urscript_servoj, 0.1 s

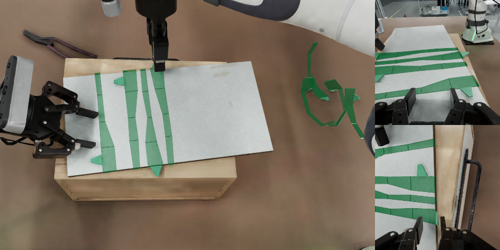R joints 41 41 7 -63 9 86 -52, 418 -13 243, -37 -6 -93, 92 13 -38, 31. L joints -54 -13 9 -157 -106 142 139, 270 112 229, -1 -86 -50, -100 1 0, 57. Camera 0 1 917, 38 -10 -92, -2 -100 10
servoj([0.7124, 0.7162, 0.1197, -1.0976, 0.1547, 1.4977, -0.9027]) # right
rq_move(164) # right
servoj([-0.9384, -0.2326, 0.1485, -2.7376, -1.8514, 2.4750, 2.4317]) # left
rq_move(90) # left

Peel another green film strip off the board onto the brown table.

servoj([0.7108, 0.7475, 0.1207, -1.0597, 0.1533, 1.4893, -0.9086]) # right
servoj([-0.9384, -0.2247, 0.1461, -2.7483, -1.8315, 2.4870, 2.4258]) # left
rq_move(91) # left
